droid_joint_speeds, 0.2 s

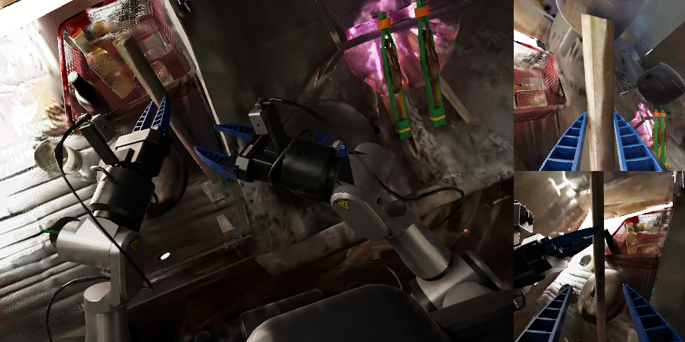R joints -10 -19 16 -124 134 -50 97, 421 18 211, 62 72 -31, 54 -68 -50, 66. L joints -12 21 -7 -116 -141 -42 -116, 510 87 227, 82 -52 -24, -25 -70 67, 33. Camera 183 9 1001, 19 -7 -98, -32 -95 0

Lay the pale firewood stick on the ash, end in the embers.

[0.00, 0.00, 0.00, 0.00, 0.00, 0.00, 0.00, 0.34, 0.00, -0.06, 0.01, -0.01, -0.04, 0.00, 0.00, 1.00]
